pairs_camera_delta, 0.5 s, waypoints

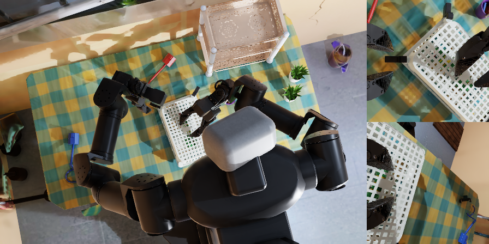R 11 28 1733, -56 56 62, -64 -76 12, 50. L -121 -69 1753, 29 28 92, -42 90 -13, 35. Camera 1798, 0 -15 -99

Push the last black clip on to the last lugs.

R: position x=+3 y=-4 z=+5 rotation rx=+0.6 ry=+0.9 rz=+0.3 | L: position x=-74 y=+85 z=-42 rotation rx=+0.8 ry=+15.7 rz=-10.9 grip=+5
